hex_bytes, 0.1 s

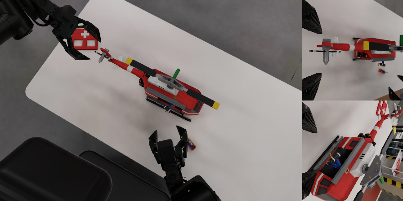R 58 1046 180, -7 60 80, 97 -16 20, 72. L -202 1001 460, 64 70 -33, -46 0 -89, 76. Camera 1179, 0 97 26, 100 0 0

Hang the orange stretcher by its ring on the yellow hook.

79882C7F57577E58AE2DB800800800800800800313
